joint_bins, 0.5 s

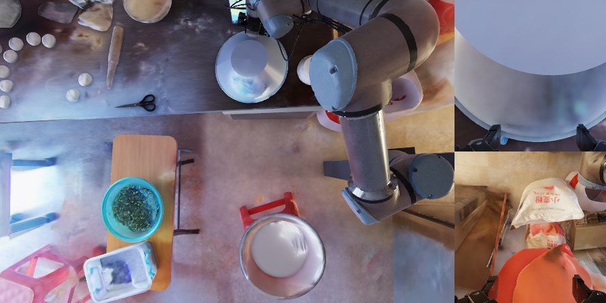R joints 0 -114 76 -51 -63 -90, 257 -436 689, 47 1 -88, 0 100 1, 87. L joints 113 -43 86 -133 -89 42, 582 599 42, -1 0 -100, 30 95 -1, 88. Camera 72 640 1092, 5 11 -99, -8 -99 -11

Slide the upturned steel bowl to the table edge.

128 128 128 128 128 128 255 134 122 140 122 128 134 255
